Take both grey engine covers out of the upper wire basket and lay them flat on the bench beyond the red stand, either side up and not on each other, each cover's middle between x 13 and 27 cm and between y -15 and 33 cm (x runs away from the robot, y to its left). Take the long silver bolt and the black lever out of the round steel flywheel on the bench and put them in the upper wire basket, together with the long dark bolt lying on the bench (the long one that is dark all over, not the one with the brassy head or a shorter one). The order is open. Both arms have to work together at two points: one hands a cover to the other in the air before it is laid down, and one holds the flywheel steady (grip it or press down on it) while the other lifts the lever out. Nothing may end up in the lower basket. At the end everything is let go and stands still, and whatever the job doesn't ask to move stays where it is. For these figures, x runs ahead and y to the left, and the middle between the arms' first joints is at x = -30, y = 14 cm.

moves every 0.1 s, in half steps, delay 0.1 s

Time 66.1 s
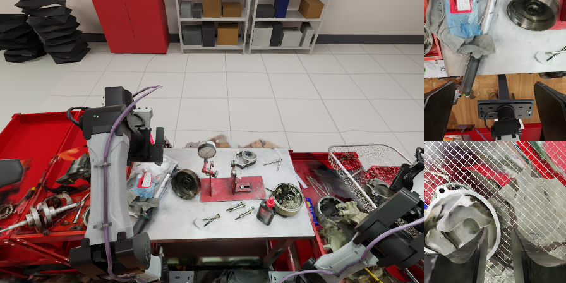C549 R658665337541582539575493435025 L446629344502590544600499498087

R499510498
R499510498
R499510498
R499510498
R499510498
R499508498
R499506498
R497502499
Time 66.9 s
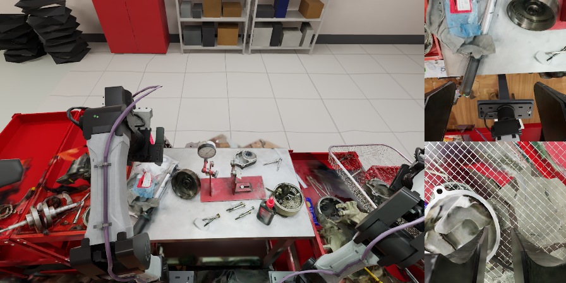C549 R658666337541583538575493434025 L446629344502590544600499498087

hold
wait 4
R497502499500500500474
R497502499500500500474
R499502498500500500489
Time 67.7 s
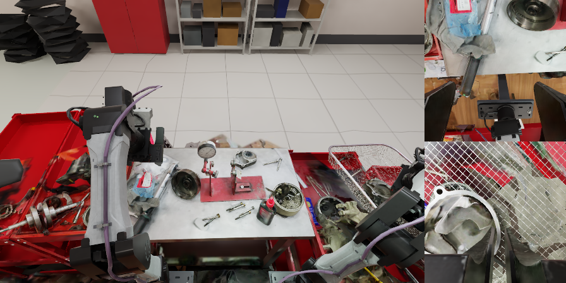C549 R658666337541583538575493434005 L446629344502590544600499498087

R499502496500500500495
R499502496500500500495
R499502496500500500495
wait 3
R499502496
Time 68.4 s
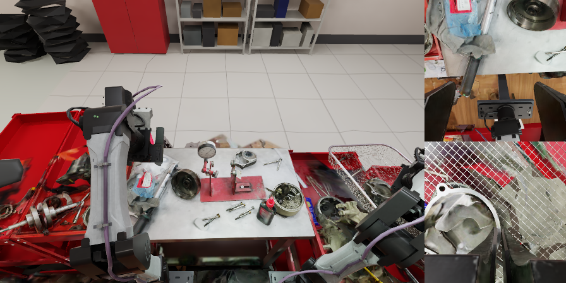C549 R658666337541583538575493434005 L446629344502590544600499498087

R499502496
R496502495
R496502495
R496502495
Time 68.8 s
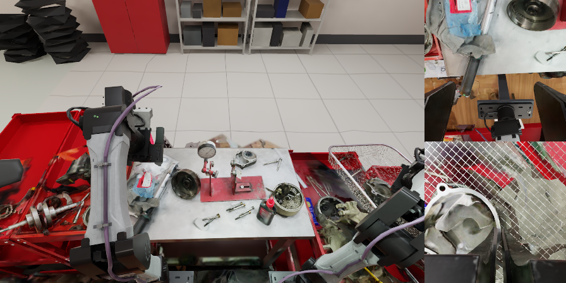C549 R658666337542582539575493434005 L446629344502590544600499498087

R496502495
R496502495
R496502495
R497484497
R497468497
R495438498
R498408501
R502390506
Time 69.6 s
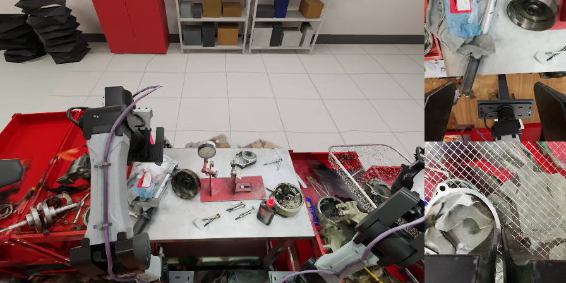C549 R656663336540584537575494434005 L446629344502590544600499498087

R493394525503496497495
R473414539503492501495
R458428551502490506495
R465446542502492506495
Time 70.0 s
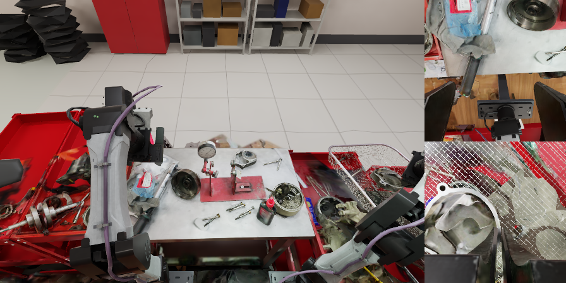C549 R655650340541583539576493436005 L446629344502590544600499498087

R466446544505494507495
R461444548507496506495
R452438562509492505495
R459446553510494503495
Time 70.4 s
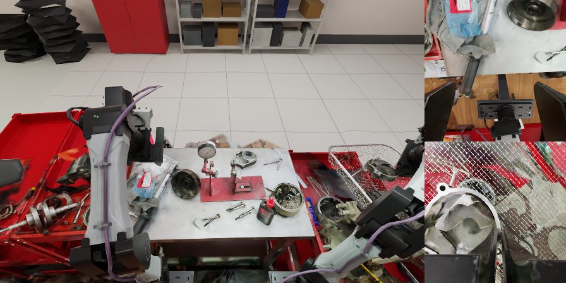C549 R648643348535584541580495441005 L446629344502590544600499498087

R454452551510494503495
R449458551509494505496
R441454562510492504495
R453458554510494503495
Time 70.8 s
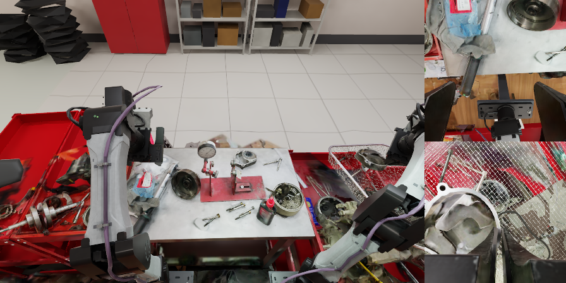C549 R640638355531584545584498446005 L446629344502590544600499498087

R448464547510494503495
R443470546509494501495
R431472554509492501495
R444470548511494500496
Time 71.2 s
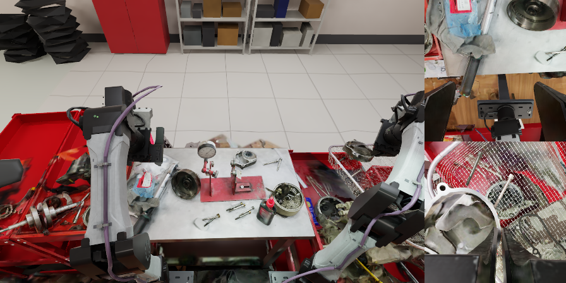C549 R630637362527584547587500451005 L446629344502590544600499498087

R446472543511494500496
R444476542512496497495
R431478547512494497495
R441478541512494497495
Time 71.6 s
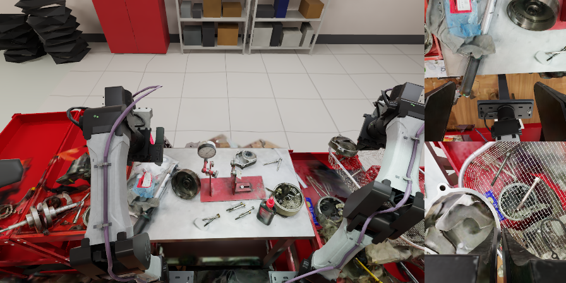C549 R620639368522585547590501456005 L446629344502590544600499498087

R444474542517494495495
R445472541521496494495
R434474546521494494495
R447460545523496493495
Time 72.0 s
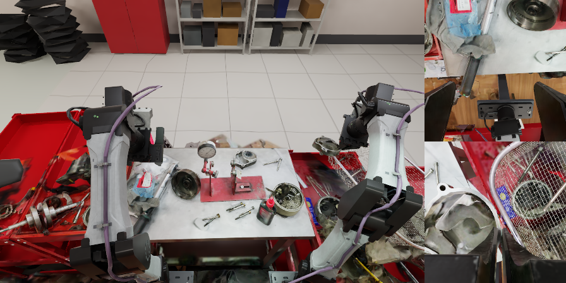C549 R610643371519587546592501461005 L446629344502590544600499498087

R444456548527496491495
R446460548527496491496
R435468548526496494495
R445462546524496495495
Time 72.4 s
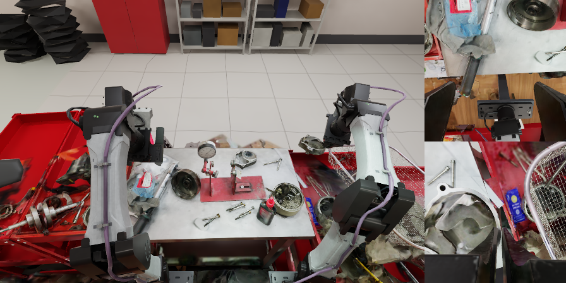C549 R599645376517586548594500467005 L446629344502590544600499498087

R446462548526496496496 L503504507502502499494
R445464550526498496495 L509508516502504499494
R433472553525496497495 L512512523503504497500
R443466546525496497495 L510512524
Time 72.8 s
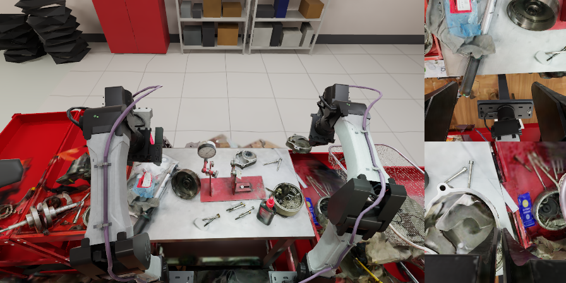C549 R587648380514585550596499473005 L446629345502590544600499497081

R445470550525496498495 L519520542507506495485
R444476553523498499495 L528526558508510493485
R432482557523496499495 L537532571510512492492
R440480554522496500496 L532526563509510490500
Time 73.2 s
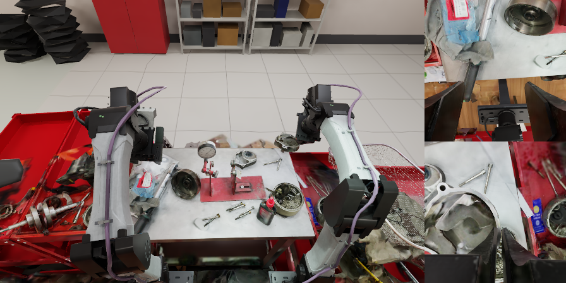C549 R579649384513584553597499478005 L447632348503589545600499494067

R441492556520498501495 L534528568511510489483
R440500559517498500496 L539528575514512486483
R429508565517496500495 L548534586514514486490
R439502557515498500496 L541530574512512487500
